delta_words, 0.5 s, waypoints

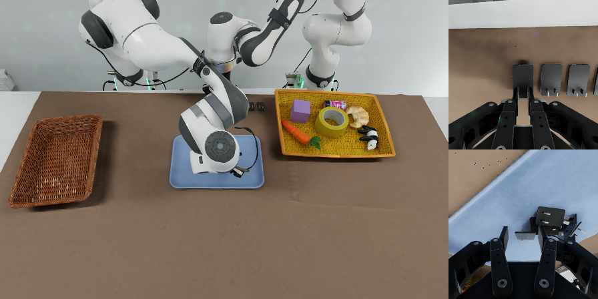R 23 831 532, 6 90 42, -82 -20 54, 47. L 2 840 825, 0 100 -9, 100 0 -2, 15. Camera 868, 2 81 58, 100 -2 0

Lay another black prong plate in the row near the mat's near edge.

R left 4 up 1 away 4 tipaway 0 open 1 L right 2 down 3 away 1 tipaway 0 close 15
